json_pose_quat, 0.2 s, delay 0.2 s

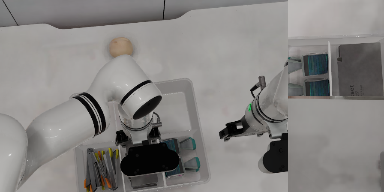R 325 -167 154, 0 0 -100, -4 100 0, 63. L 346 49 91, -1 0 -100, -5 100 0, 59. Camera 162 54 939, 32 -3 -95, -10 -99 0
{"right": {"position": [0.325, -0.167, 0.154], "rotation": [0.001, -0.022, 1.000, -0.002], "gripper": 0.063}, "left": {"position": [0.346, 0.049, 0.091], "rotation": [0.003, 0.027, -1.000, -0.002], "gripper": 0.059}}

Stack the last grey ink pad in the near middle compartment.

{"right": {"rotation": [0.001, -0.021, 1.000, -0.002]}, "left": {"position": [0.344, 0.047, 0.064], "rotation": [-0.007, 0.016, -1.000, -0.002], "gripper": 0.044}}
